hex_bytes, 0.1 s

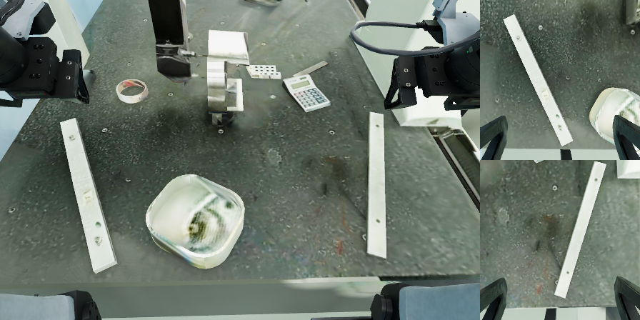R 286 280 354, -2 91 42, 100 1 2, 93. L -264 279 339, 0 90 43, 100 -3 7, 93. Camera 553, 3 77 64, 100 -4 0

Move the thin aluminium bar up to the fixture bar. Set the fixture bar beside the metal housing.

7C28158897E77E28352047C87E48978277E87B6202
